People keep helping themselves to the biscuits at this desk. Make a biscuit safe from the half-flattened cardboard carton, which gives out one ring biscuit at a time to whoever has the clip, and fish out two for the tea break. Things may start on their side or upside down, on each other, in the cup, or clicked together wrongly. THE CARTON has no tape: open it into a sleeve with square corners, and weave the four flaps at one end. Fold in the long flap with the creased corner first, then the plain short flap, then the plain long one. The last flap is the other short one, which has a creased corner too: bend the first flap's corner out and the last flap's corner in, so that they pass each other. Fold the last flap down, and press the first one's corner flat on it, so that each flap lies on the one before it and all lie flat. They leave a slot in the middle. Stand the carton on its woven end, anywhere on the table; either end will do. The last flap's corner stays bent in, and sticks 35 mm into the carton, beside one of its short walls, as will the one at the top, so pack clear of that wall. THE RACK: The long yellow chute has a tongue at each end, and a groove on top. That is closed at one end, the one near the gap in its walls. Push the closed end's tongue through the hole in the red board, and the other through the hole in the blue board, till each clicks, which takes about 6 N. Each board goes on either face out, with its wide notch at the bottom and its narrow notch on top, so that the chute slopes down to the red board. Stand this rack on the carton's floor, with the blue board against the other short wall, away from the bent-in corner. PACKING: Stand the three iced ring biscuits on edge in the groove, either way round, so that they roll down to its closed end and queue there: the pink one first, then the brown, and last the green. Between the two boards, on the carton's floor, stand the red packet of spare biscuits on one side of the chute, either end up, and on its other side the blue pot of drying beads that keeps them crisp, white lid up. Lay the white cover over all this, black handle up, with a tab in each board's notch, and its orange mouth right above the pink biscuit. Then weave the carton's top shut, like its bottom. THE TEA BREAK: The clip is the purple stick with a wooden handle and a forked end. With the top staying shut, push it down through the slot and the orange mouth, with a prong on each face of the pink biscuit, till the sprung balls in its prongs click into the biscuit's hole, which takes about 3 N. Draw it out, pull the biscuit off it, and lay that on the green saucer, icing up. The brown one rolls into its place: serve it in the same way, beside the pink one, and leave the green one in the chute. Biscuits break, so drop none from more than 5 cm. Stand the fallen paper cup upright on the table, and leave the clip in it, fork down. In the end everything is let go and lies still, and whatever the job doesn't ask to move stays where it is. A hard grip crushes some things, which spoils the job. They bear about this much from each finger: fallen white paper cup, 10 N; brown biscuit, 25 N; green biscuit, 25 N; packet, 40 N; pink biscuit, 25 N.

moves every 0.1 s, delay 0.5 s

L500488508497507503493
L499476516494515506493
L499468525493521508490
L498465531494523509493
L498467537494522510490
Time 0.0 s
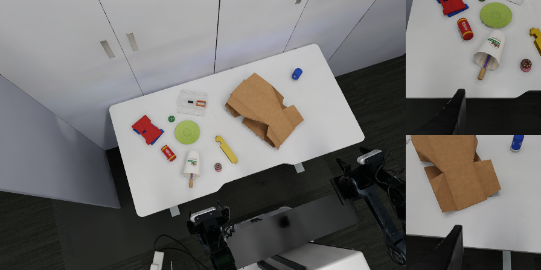C574 R640780312466564569590501544100 L502780261476570568594499535100

L498470540494522511492
L500475543495522510489
L503478545496522508492
L504484535498516505500
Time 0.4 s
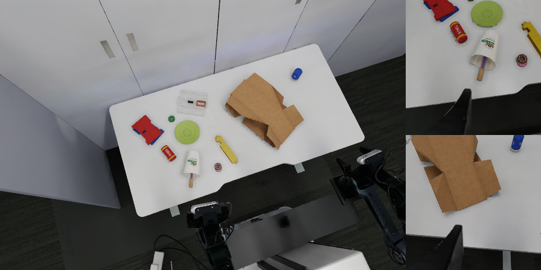C574 R640780312466564569590501544100 L502773265483574565598505519089

L506488535498516505493
L508489539497517505493
L507491536498515505500
L507493538498515506492
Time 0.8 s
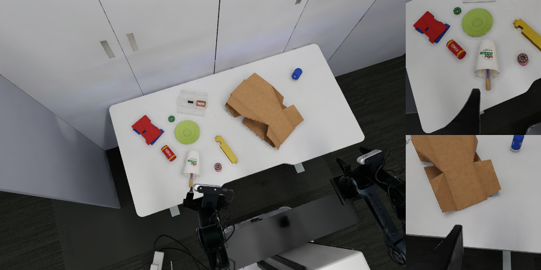C574 R640780312466564569590501544100 L501763278491578561598519490074

L509494540498516506493
L508495537499515506500
L509498539499515506493
L512500541499516507492
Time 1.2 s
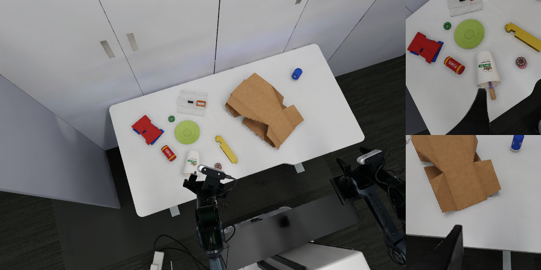C574 R640780312466564569590501544100 L503760289497581559593523472068

L513501540499515506500
L514504540499515506492
L516507541499516506493
L516507539499516506500
